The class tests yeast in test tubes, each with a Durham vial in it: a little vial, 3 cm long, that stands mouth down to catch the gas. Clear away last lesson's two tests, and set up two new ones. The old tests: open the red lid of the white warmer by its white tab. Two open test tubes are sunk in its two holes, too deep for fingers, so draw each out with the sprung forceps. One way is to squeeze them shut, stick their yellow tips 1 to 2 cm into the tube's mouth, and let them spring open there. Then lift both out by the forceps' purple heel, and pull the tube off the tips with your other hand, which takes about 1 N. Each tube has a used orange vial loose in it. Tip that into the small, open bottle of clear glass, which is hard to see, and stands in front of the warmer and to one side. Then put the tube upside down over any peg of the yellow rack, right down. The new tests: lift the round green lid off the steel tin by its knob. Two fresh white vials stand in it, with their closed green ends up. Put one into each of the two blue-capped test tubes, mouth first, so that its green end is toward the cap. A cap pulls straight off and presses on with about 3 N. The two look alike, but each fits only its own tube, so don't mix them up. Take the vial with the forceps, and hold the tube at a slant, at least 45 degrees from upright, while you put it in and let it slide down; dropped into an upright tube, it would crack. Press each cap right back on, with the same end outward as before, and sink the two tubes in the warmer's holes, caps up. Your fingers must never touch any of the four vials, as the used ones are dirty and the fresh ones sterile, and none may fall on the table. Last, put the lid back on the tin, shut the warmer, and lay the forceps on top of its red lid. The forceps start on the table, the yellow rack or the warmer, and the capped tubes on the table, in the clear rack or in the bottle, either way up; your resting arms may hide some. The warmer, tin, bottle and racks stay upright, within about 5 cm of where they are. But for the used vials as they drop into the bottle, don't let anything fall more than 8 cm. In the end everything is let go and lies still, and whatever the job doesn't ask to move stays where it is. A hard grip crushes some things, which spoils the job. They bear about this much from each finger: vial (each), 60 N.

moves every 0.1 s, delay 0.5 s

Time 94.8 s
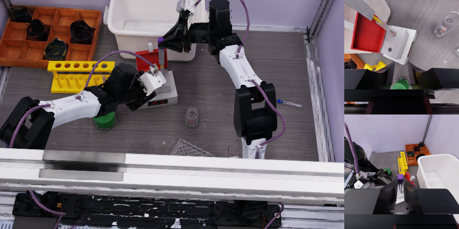C560 R493749457401510512513507599014 L480792438552562558549534420039

R502490499
R501501501
R500507503
R500508502
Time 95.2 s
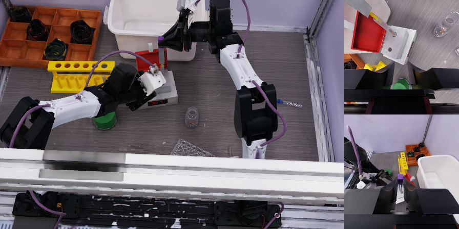C560 R493746456401510512513506599014 L480792438552562558549534420039

R500508502
R500508502
R499507502
R499507502
